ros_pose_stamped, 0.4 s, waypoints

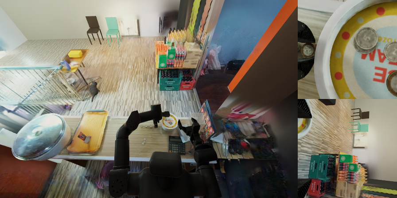R 478 -222 219, 96 14 -25, 15 -99 1, 105. L 506 30 38, -1 -1 -100, -99 -17 1, 29. Camera -42 60 1149, 62 3 -78, 1 -100 -3
right_pose: {position: {x: 0.4777, y: -0.2222, z: 0.2193}, orientation: {x: -0.788, y: -0.062, z: -0.611, w: 0.042}}
right_gripper: {position: 0.1052}
left_pose: {position: {x: 0.5064, y: 0.0296, z: 0.0375}, orientation: {x: 0.764, y: -0.645, z: 0.000, w: 0.004}}
left_gripper: {position: 0.0286}

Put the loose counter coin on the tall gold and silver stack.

left_pose: {position: {x: 0.5065, y: 0.0300, z: 0.0363}, orientation: {x: 0.767, y: -0.642, z: 0.002, w: -0.002}}
left_gripper: {position: 0.0436}
